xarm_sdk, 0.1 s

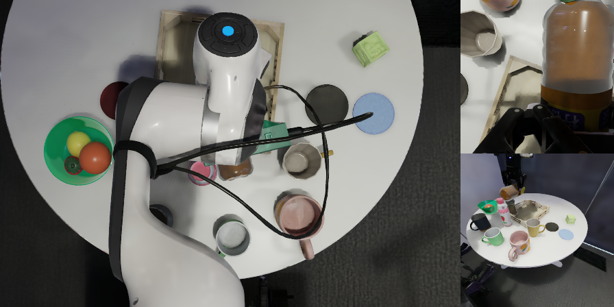R 628 -32 218, -23 0 -97, -24 97 6, 58. Camera 539 -33 1078, 5 -1 -100, 2 -100 1
arm.set_servo_cartesian([628.3, -31.6, 218.3, 176.6, -13.1, -165.3])
arm.set_gripper_position(556)

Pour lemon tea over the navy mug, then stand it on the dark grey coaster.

arm.set_servo_cartesian([560.2, -14.0, 247.5, 174.3, -15.9, -159.3])
arm.set_gripper_position(169)
